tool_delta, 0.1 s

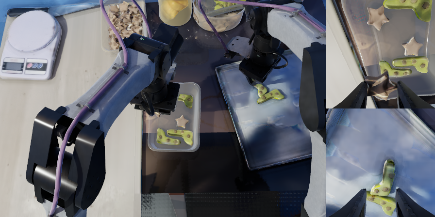R 182 805 435, 0 100 -5, 63 4 77, 31. L -71 760 333, 0 100 -1, 98 0 -22, 31. Camera 860, -7 91 40, 100 8 0

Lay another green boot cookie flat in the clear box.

R497505486496503501501 L500505511499500500498
